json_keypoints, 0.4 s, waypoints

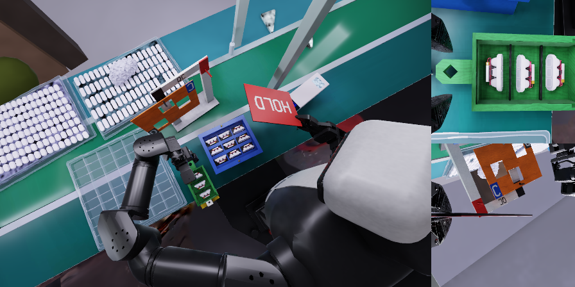R 248 -214 263, 81 55 20, 7 -43 90, 4. L 347 274 68, -20 2 -98, 7 100 0, 53. Camera 227 192 927, 16 -10 -98, -53 -85 0
{"right": {"points": [150.8, -279.5, 239.5, 247.4, -208.5, 252.7, 249.0, -218.8, 274.3]}, "left": {"points": [370.4, 271.7, 185.8, 349.3, 310.4, 68.2, 343.9, 237.2, 68.1]}}

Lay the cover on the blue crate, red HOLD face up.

{"right": {"points": [197.2, -197.6, 162.8, 268.4, -100.6, 157.6, 269.6, -102.5, 177.5]}, "left": {"points": [370.4, 271.9, 185.9, 349.3, 310.9, 68.4, 343.8, 237.0, 68.3]}}
